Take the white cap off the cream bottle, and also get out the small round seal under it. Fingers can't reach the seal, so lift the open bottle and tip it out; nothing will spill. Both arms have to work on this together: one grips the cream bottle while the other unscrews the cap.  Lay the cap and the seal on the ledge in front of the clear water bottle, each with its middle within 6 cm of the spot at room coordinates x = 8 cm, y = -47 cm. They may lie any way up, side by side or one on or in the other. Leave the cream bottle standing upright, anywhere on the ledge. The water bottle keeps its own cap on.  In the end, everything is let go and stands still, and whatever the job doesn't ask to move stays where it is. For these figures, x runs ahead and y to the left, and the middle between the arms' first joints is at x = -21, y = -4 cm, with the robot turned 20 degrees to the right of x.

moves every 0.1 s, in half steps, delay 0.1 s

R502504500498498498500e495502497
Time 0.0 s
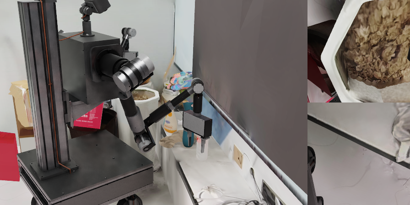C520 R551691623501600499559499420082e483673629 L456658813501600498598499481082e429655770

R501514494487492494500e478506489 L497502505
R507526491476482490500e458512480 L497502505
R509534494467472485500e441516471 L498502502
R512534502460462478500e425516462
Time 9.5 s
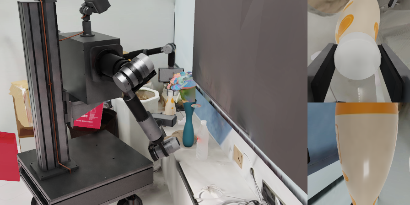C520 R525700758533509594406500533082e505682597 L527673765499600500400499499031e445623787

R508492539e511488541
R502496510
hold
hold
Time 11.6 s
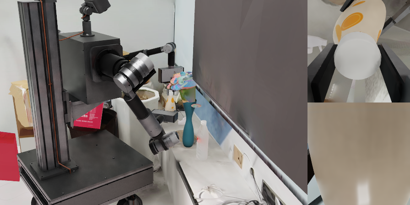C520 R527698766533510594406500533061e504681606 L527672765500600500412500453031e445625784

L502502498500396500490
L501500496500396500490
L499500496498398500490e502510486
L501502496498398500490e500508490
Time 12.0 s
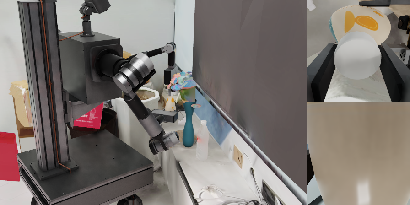C520 R527698766533510594406499533061e504681606 L527672766500600500475500403031e446630778

L500488500500444500490
L500474498500492500490
L502464498
L502458498e507466521
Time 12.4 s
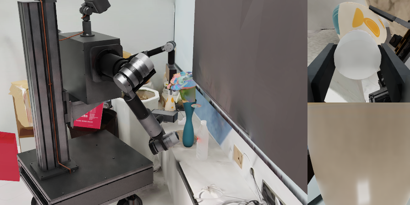C520 R526698766532510594405500532061e504681606 L527669766499600500510500400031e446629778

L502474500e501476520
L501492506
hold
hold
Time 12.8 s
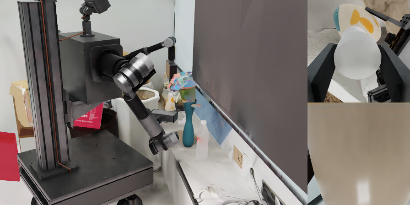C520 R526698766532510594405500533061e503681606 L528664765500600500510500400031e448625779

R495502497e499502496
R484502488500500502490e482508487
R472504474499498506490e455516471
R463506457499500508490e432522454
R464502441500502510490e414522443
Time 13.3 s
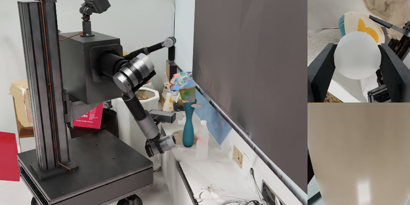C520 R522698762531511594405498532061e497683602 L528664765500600500510500400031e448625779

R471502424500504510490e396518432
R487502407499508506490e384510422
R502508386496510503490e375500415
R519510367494514499490e368486410
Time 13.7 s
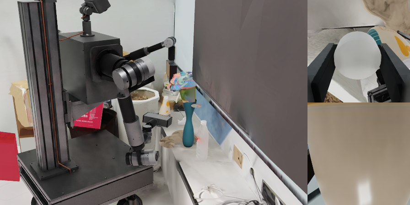C520 R517698744534512593407494535061e475686587 L528664765500600500510500400031e448625779

R532518347489516494490e366472410
R538522332484516490490e370458410
R540524321479516485490e371444418
R537522316477518483490e388436419
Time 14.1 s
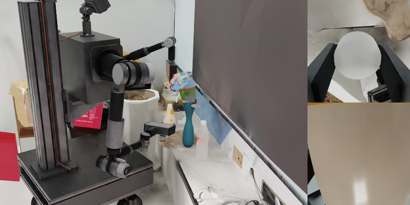C520 R525700711545518587411506545061e447679568 L528664765500600500510500400031e448625779

R529520319473514482490e401430425
R521514332473510482490e415430437
R514508352473506482490e431434446
R507504379475504486490e445442458
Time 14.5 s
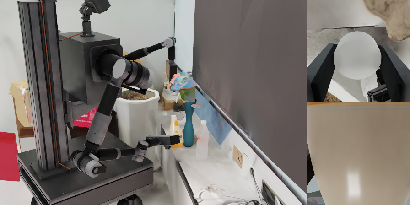C520 R531702674556526579418528549061e427666554 L528664765500600500510500400031e448625779

R504500410482502489490e461456472
R500500449489500494490e479474483
R501502482e493490493
hold
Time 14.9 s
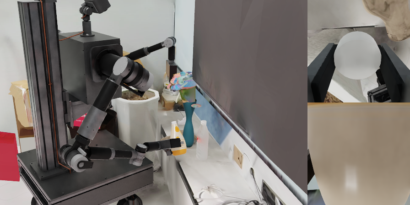C520 R532702658559531574421540546061e420658548 L528664765500600500510500400031e448625779

hold
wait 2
R518512497502502502490e504510513
R568536485509506503490e523536543
R624554468519512505490e547562576
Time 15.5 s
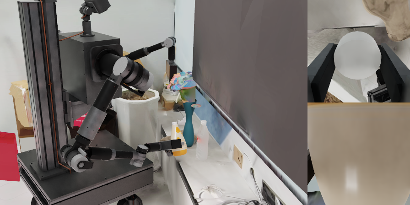C520 R535705658559530575420537547061e422660551 L528664765500600500510500400031e448625779

R660550452529518505490e565572599
R663530445537522502490e572566606
R635510448536522498490e563548591
R583500464524516498490e542528558
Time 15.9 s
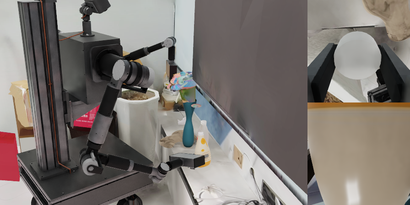C520 R567714647568515572427522565061e433672569 L528664765500600500510500400031e448625779

R532498487508506499490e516510524
R506500499
hold
hold
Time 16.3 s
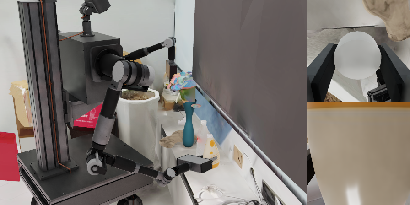C520 R574714644572510569430518569061e438675576 L528664765500600500510500400031e447626779

hold
L499510492500504498490e497512496
L496538472500512498490e489538482
L487572445497524496490e481570460
L480596416493534495490e466598441
L469610396491538493490e453612423
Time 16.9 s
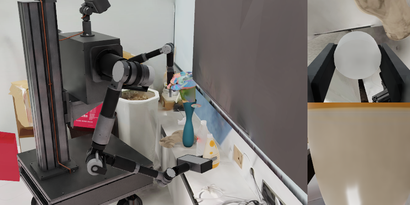C520 R574714644572509569430518569061e438676576 L526675758503600499496499400031e444637773

L460612381488540490490e438620407
L452604376488540488490e424616395
L444588379488536486490e417604388
L442572390488530486490e413586388
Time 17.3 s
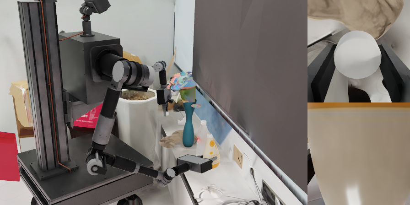C520 R574714644571509569430518569061e438676576 L518697734511599490466494406031e431660754

L442556406490524487490e416566394
L448540427492518489490e426546409
L459526448493512493490e444528430
L475516470495506497490e469514458
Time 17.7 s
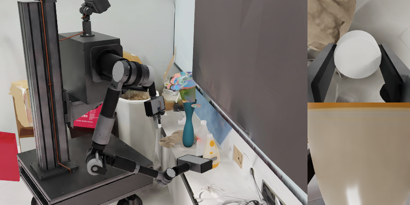C520 R574714644571509569430518569061e438676576 L507707716518597482449493414031e415673734

L490508487e487504484
hold
hold
hold
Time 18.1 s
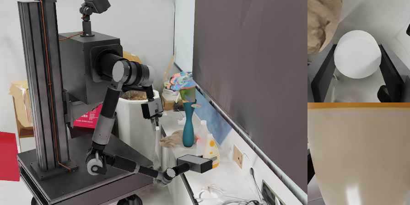C520 R574714644571509569430518569061e438676576 L505709714518596480448492415031e411675729

hold
L505500495e502498500
L521506482497504494490e504498501
L541514465494506489490e505498503
L555520451493508485490e507496505
L563526439491510481490e509496505
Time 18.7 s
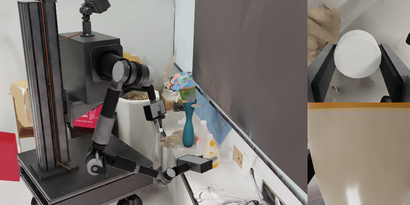C520 R574714644571509569430518569061e438676576 L512710708524594476445493417031e412674729

L568528430489510480490e509496505
L569528424489510480490e513494506
L569530424488510478490e513494506
L565530425486508478490e511494506
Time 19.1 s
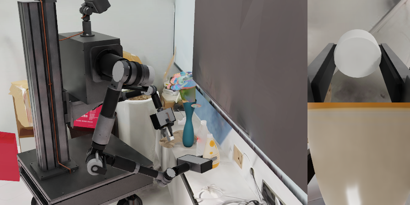C520 R574714644571509569430518569061e438676576 L528716692538586465438496422031e414673730

L555528428487506480490e511494506
L551526439487504480490e511494506
L544524448489502482490e509496507
L534522460492500485490e509496505
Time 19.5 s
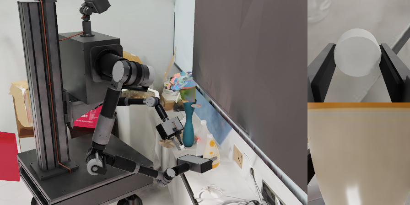C520 R574714644571509569430518569061e438676576 L541722677550574455434498425031e417672732

L525516470492500487490e507496505
L519512481494500491490e505498503
L511508490497498494490e502498502
L503504495e500500502
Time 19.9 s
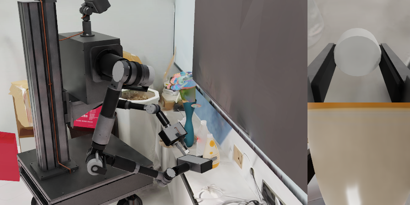C520 R574714644571509569430518569061e438676576 L546725671556567451434500425031e418671732

hold
hold
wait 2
R500500500466496467490
R500498500433492434490
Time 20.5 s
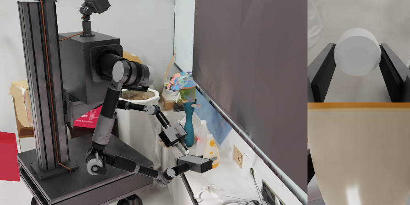C520 R574714644571509569431527567061e438675576 L546725670557567451435500424031e418671732

R500498500428492431490
R500500500428492431490
R500500500428492429490e499500508
R502500500428492429490e500500500
